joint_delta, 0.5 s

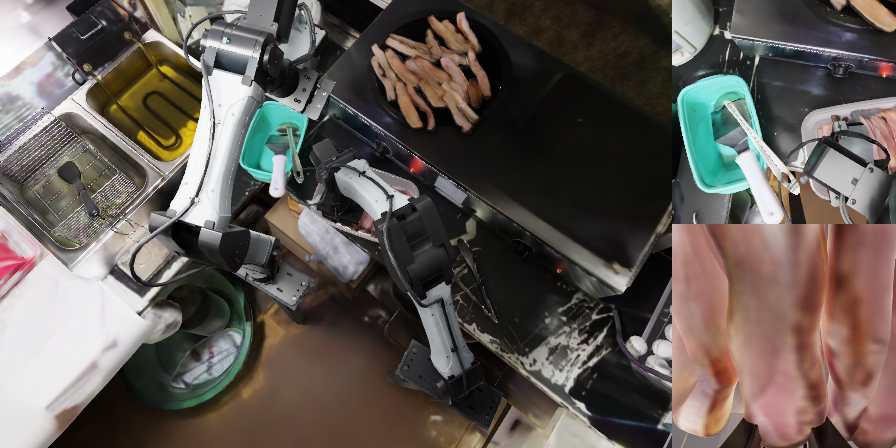R joints 61 137 102 -59 -3 52, 204 152 37, -8 -2 -100, 15 -99 1, 21. L joints 14 76 98 -84 6 11, 268 280 379, 48 1 -88, 3 -100 0, 98. Camera -101 -14 1007, 28 17 -94, 51 -86 0

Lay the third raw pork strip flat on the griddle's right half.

R484446602347505483495 L500500500500500500501
